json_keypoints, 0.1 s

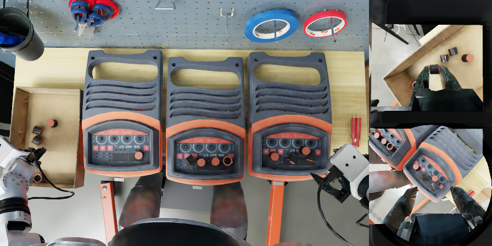R 142 -298 158, 36 39 -85, 73 -69 -1, 69. L 140 419 49, 24 34 -91, 80 -60 -2, 19. Camera 153 0 855, 10 2 -99, 3 -100 -2
{"right": {"points": [99.5, -344.6, 260.0, 110.1, -267.5, 158.3, 174.8, -328.8, 157.6]}, "left": {"points": [110.7, 377.6, 158.3, 155.3, 407.2, 49.2, 123.9, 430.7, 49.8]}}

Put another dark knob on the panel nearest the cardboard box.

{"right": {"points": [99.5, -344.5, 260.0, 109.7, -267.1, 158.3, 175.2, -329.3, 157.6]}, "left": {"points": [109.0, 377.9, 192.8, 157.3, 402.3, 84.4, 132.2, 426.0, 84.0]}}
